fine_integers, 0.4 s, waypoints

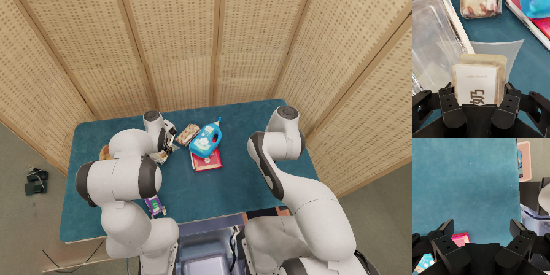R 326 -260 303, -1 -1 -100, -100 4 1, 85. L 471 236 109, 1 -1 -100, -66 -75 0, 60. Camera -107 36 1233, 50 -3 -87, -4 -100 1
32643,-25986,30295,21731,-22528,29,8495,47146,23570,10862,29364,-11028,122,6018

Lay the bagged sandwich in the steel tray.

32643,-25986,30294,21731,-22528,29,8495,56293,28813,8479,30852,-6021,10,6000
